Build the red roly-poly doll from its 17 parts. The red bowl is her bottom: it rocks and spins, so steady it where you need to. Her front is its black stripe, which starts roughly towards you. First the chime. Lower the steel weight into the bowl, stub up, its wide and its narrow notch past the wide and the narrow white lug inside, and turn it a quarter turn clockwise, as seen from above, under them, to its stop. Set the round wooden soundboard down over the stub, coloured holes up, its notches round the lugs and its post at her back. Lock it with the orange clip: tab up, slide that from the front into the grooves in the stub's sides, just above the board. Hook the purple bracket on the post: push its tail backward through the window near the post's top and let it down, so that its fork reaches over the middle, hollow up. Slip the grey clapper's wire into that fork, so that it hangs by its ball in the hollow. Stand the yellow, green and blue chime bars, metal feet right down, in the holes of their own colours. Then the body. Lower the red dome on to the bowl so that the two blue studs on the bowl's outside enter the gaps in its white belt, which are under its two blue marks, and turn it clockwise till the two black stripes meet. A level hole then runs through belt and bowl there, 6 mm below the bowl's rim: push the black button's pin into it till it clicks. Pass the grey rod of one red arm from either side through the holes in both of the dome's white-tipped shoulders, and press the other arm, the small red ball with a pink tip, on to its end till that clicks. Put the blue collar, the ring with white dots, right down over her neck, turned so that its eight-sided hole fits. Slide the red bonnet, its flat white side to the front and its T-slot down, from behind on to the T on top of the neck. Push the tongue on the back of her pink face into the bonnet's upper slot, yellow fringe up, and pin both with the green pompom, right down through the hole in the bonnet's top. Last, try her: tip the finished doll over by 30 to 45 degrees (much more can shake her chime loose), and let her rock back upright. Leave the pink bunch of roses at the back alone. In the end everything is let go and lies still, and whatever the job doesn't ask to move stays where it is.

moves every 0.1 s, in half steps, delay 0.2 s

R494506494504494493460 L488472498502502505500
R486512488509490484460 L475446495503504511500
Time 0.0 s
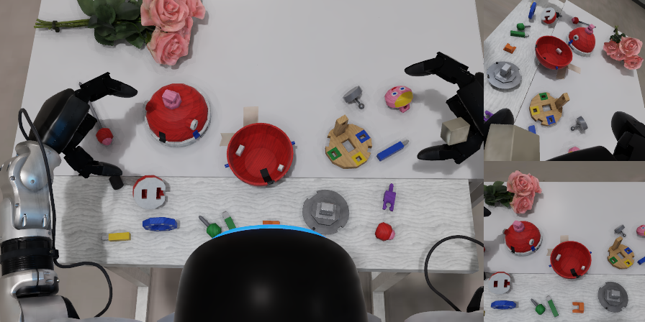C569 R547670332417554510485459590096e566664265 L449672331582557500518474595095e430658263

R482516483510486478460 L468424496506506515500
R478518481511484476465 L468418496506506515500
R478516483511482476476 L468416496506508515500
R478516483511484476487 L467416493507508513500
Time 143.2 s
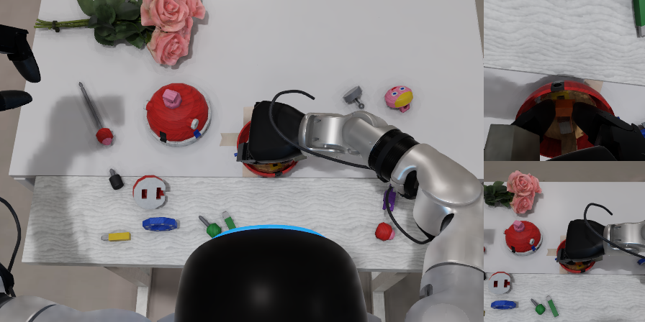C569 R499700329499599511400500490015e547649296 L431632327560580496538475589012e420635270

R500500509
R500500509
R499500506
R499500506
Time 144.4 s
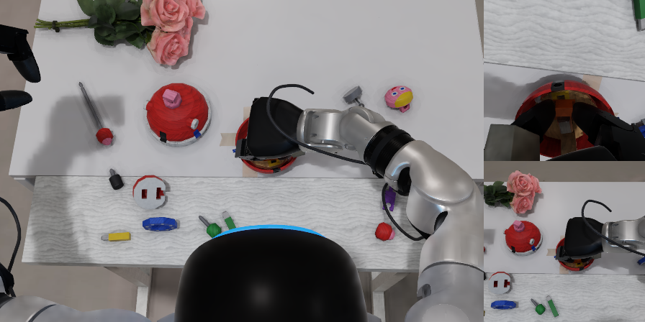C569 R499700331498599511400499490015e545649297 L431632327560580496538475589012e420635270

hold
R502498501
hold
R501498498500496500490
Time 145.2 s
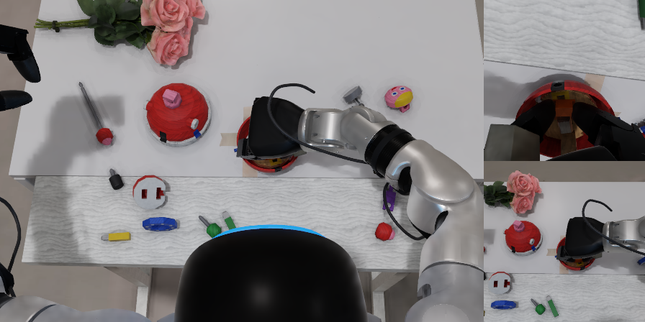C569 R499700331499599512401500489015e545649297 L431632327560580496538475589012e420635270

R498498499500490500490
R498498499499492502490
R497498501499490502490
R497498501500490500490
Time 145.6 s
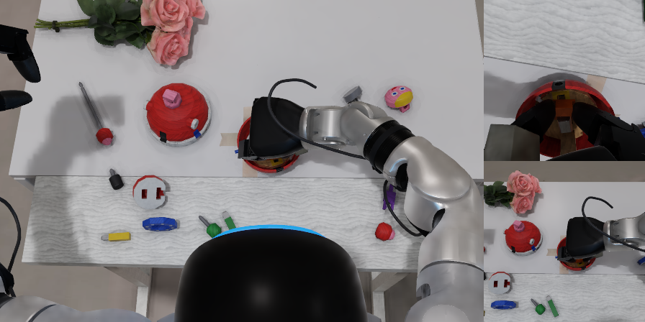C569 R500700331499599512401501485015e544648297 L431632327560580496538475589012e420635270

R498498499500490500490
R497500498500494500490
R497498498
R496498500
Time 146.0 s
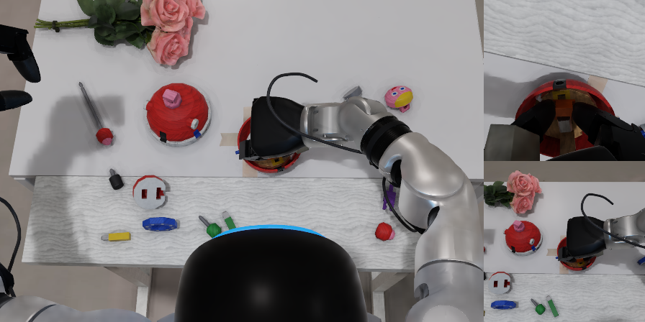C569 R500700332498599512402501480015e542647298 L431632327560580496538475589012e420635270

R497498498
hold
hold
hold
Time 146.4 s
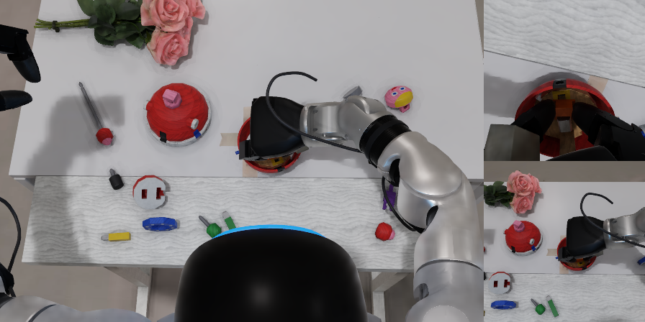C569 R500700332499599512402501480015e542647298 L431632327560580496538475589012e420635270

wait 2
R497500498499504502490
R495500497499510502490
R494500499499516502490
R492500498499516502490
R492500498499516502490
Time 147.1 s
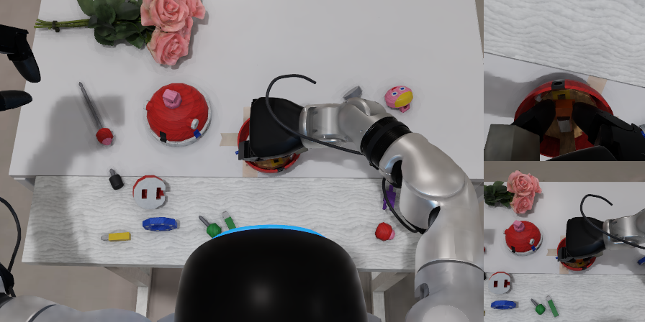C569 R499700331499599512402501482015e543647298 L431632327560580496538475589012e420635270

R494500499499516502490
R495500497499516502490
R495500497499516502490
R494500499499516502490
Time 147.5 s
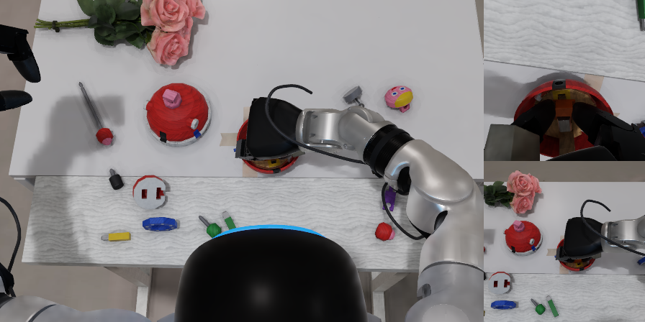C569 R499700331500599512400501491015e545649297 L431632327560580496538475589012e420635270

R496500500499518502490
R496500500498518503490
R496500500499518502490
R497500501499516502490
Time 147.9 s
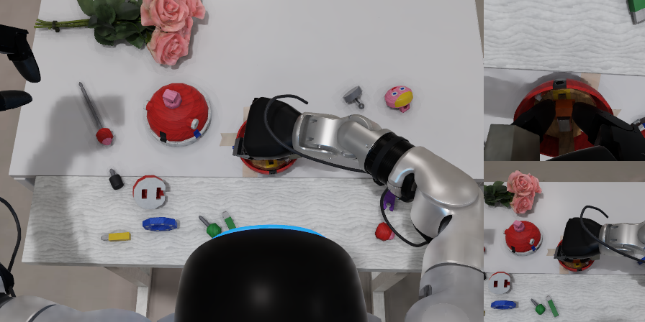C569 R498700331501599512400501499015e547651296 L431632327560580496538475589012e420635270

R497500501499516502490
R499500502499516502490
R499500502499518502490
R500500504499518502490
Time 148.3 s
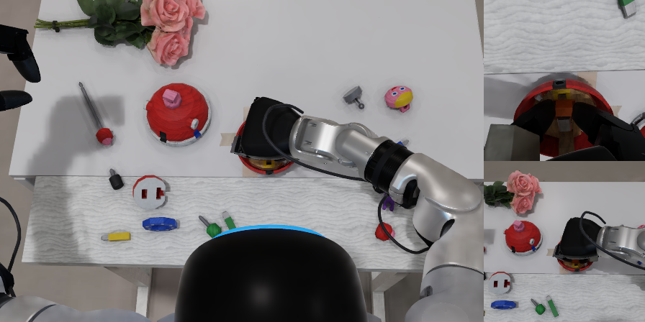C569 R497700331501599512400500508015e548652294 L431632327560580496538475589012e420635270

R502500505499518502490
R503500504500512500490
R503500504500508500490
hold
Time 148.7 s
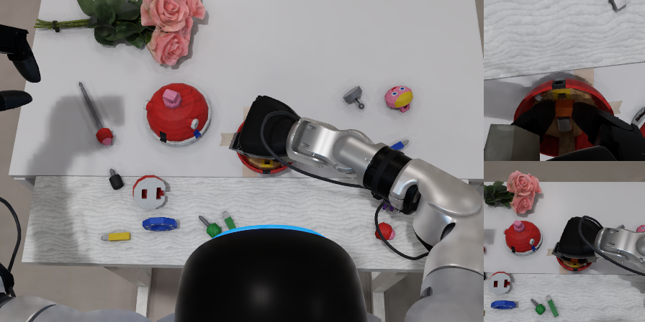C569 R497700331501599511401500516015e548653294 L431632327560580496538475589012e420635270

hold
hold
hold
hold
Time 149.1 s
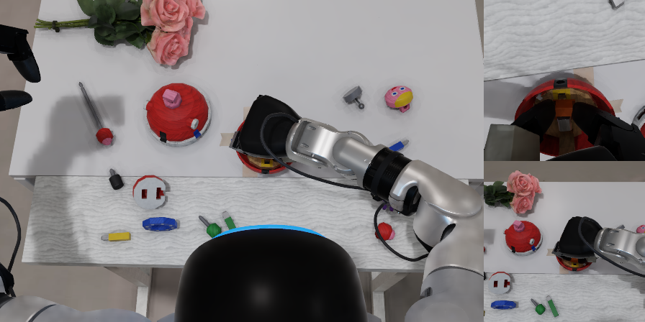C569 R497700331502599511402500518015e548654293 L431632327560580496538475589012e420635270

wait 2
R500502500
R500504500
R500504500500498500490
R501502503500496500490
R501502503498494499490
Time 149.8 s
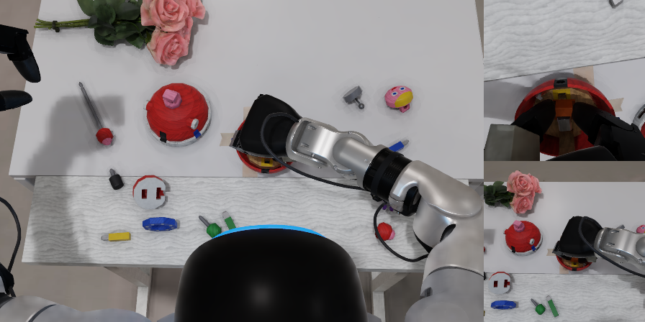C569 R497700332501599511402499519015e548654293 L431632327560580496538475589012e420635270

R503504504499492497490
R503504504501494498490
R503504504501494498490
R503504504
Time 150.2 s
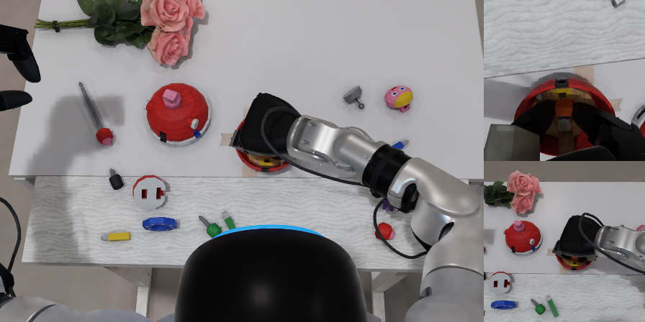C569 R497700332501599511401499516015e548653294 L431632327560580496538475589012e420635270

R504504505
R503504504
R503504502
R503504502
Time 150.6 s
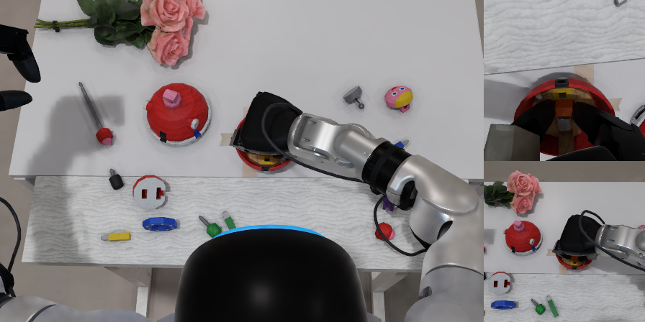C569 R497700333500599511401499514015e547653294 L431632327560580496538475589012e420635270

R503502499
R503504499
R502502501
R503502499
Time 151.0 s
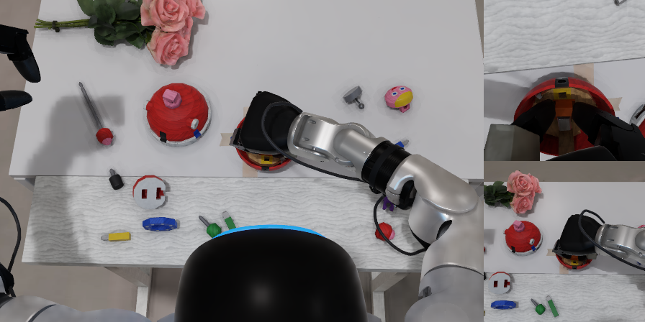C569 R497700333500599511401499514015e547653294 L431632327560580496538475589012e420635270

hold
R503502499498500499514
R503502499498500499514
R501496498498500499511
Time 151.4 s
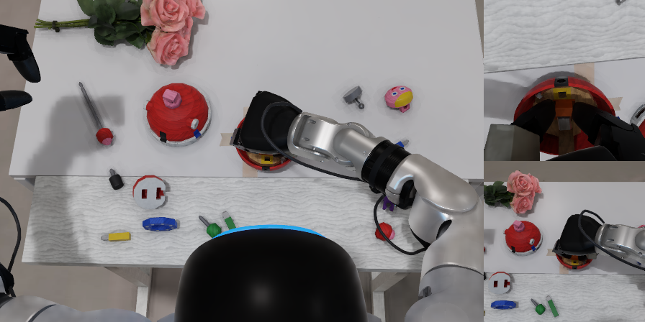C569 R497700333501599512401499514015e547652294 L431632327560580496538475589012e420635270

R500488496500500500508
R498478495500498500507
R496470495501498503506
R493464496500500504505
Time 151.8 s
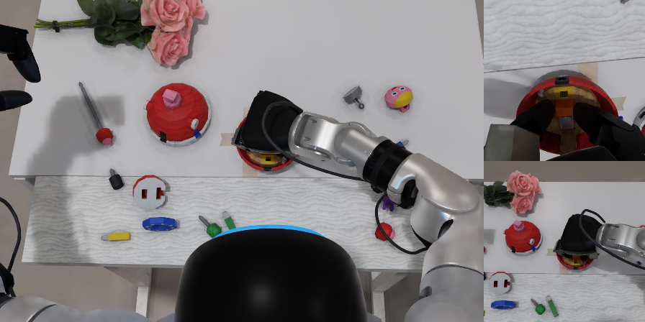C569 R498699333503599512401501514018e548652294 L431632327560580496538475589012e420635270

R490460497500500504505
R489468499499498506505
R488478500501498507505
R491488500500498504505
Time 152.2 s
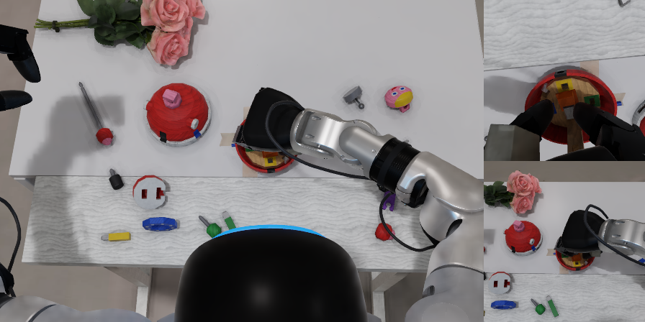C569 R499695332504599511401502515019e550651294 L431632327560580496538475589013e420635270

R493490501500498504505
R493490501500498504505
R491490500502498505505
R493492501503500504505
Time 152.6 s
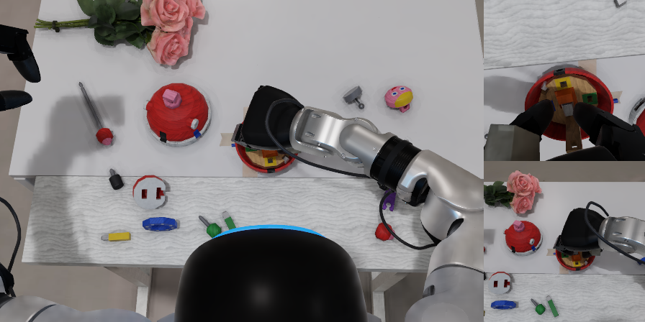C569 R498694332503599511401502514019e550650295 L431632327560580496538475589013e420635270

R495494502501500503505
R498498499500500500505
R500500500500500500505
R500500500500500500505
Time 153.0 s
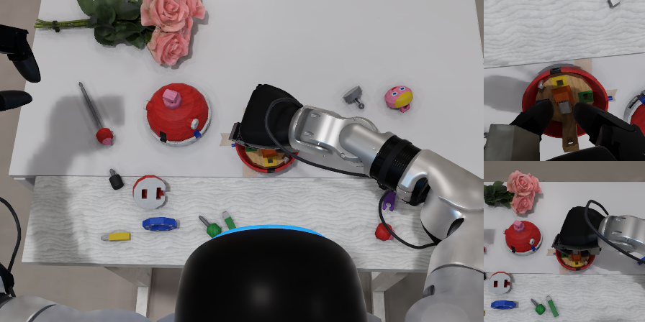C569 R498693332502599511401500514019e550650295 L431632327560580496538475589013e420635270

R527500488500502500511
R555502476500504500511
R561502472500504500510
R556500469502502501508
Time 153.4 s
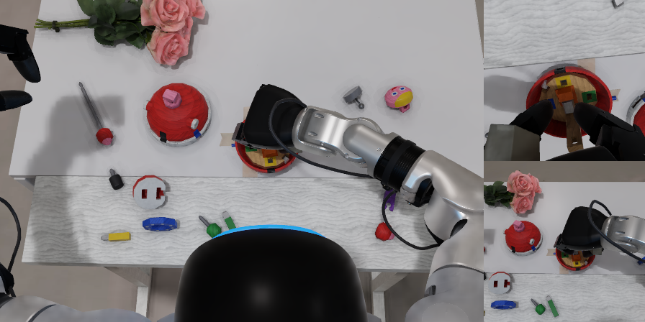C569 R499693332502599511401500514020e551650294 L431632327560580496538475589013e420635270

R561498468503502499507
R560500471503504499506
R558500470504502500505
R560504470503502502505
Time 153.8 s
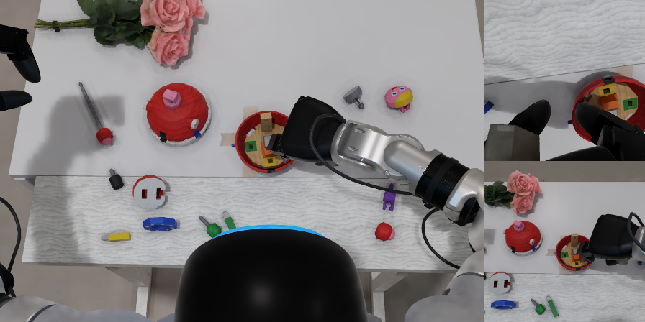C569 R513694326503599511402501519025e563649287 L431632327560580496538475589013e420635270

R561504472503504499505
R558506470502502501505
R560510471502502501505
R561512472503502499505
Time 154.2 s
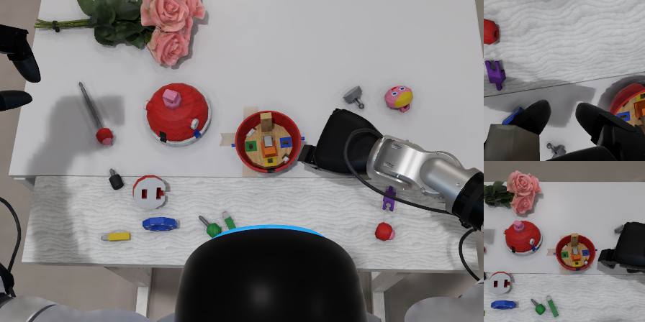C569 R524694322503599512402500522025e571646280 L431632327560580496538475589013e420635270

R536508481501500498505
R529510484501500498505
R527514485500500500505
R534518485498502499505
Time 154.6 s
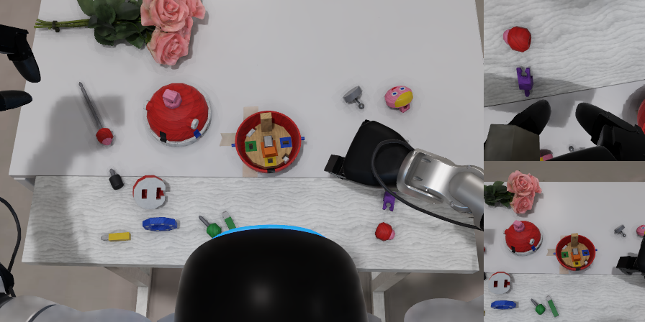C569 R532695318503599513403500523025e576644275 L431632327560580496538475589013e420635270

R530518487499502497505
R528518486499502497505
R526516487497502496505
R526516487497502496505
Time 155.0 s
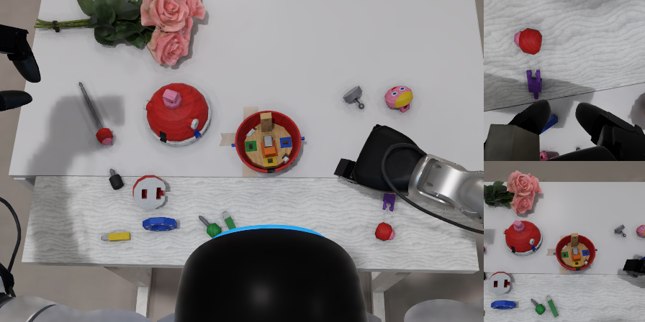C569 R536696317502599514403498524025e577643273 L431632327560580496538475589013e420635270

R526516487497502496505
R526516487497502496505
R520514488497502496505
R515512490497500496505
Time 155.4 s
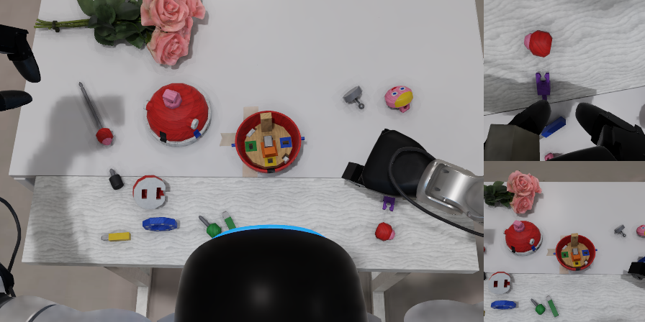C569 R539697316502599515403498524025e577642272 L431632327560580496538475589013e420635270

R512512491497500496505
R510512490497500496505
R509510491497502498505
R509510491497502498505
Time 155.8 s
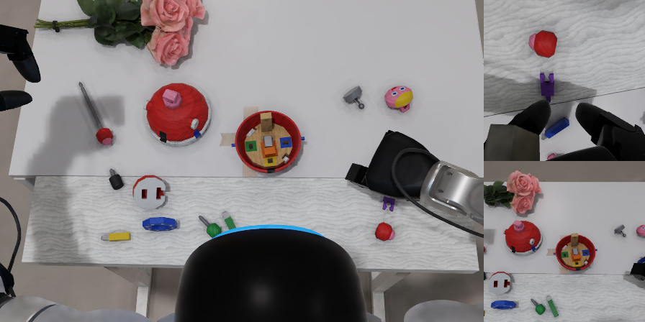C569 R540698316502599515403498524025e578642271 L431632327560580496538475589013e420635270

R507506495497502498505
R505504496499500497505
R502502497498500499505
R501502498498500499505
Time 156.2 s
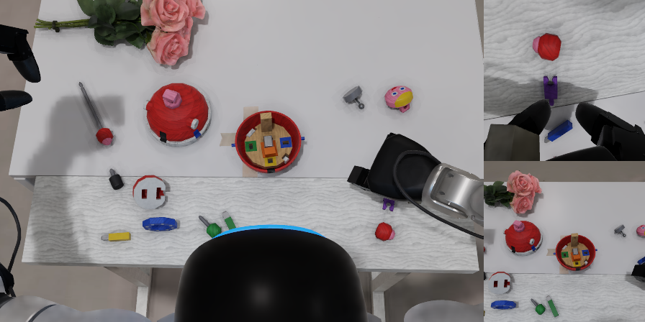C569 R541699315503599514403499525025e578642271 L431632327560580496538475589013e420635270

R500502500498500499505
R500500500500500500505
R499500502500500500505
R497498501502500501505
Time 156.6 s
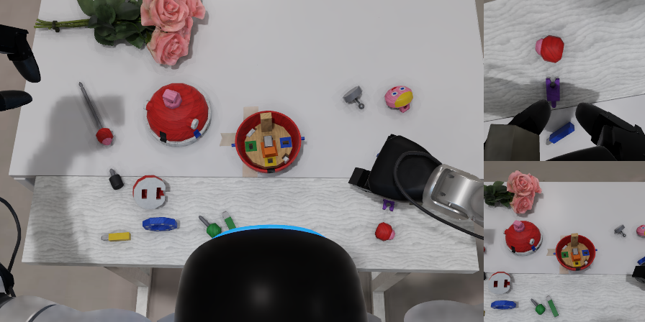C569 R541699315504599513403500525025e578642271 L431632327560580496538475589013e420635270

R497498501500500500505
R499498502500500500505
R500500500500500500505
R498500499500498500505
R500500500500500500505
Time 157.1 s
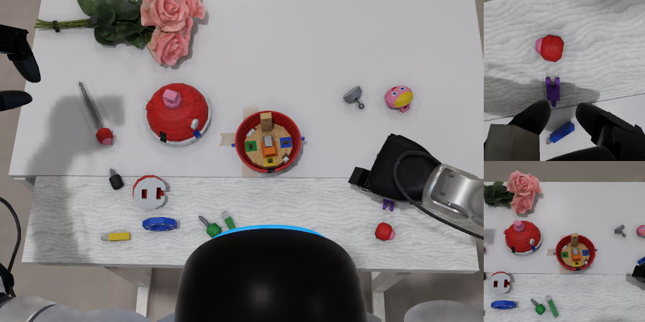C569 R541699315504599513403501525025e578642271 L431632327560580496538475589013e420635270

R500500500500500500505
R508514498500500500505
R515524497502500501505
R521530496500502500505
R516520495498502499505
R511518497498500499505
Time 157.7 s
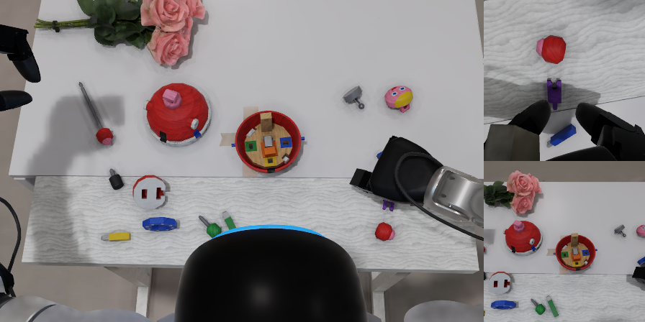C569 R542701315503599514403499525025e577643271 L431632327560580496538475589013e420635270

R508520498498500499505
R507522499500500500505
R506520497499500497505
R505520498499500497505
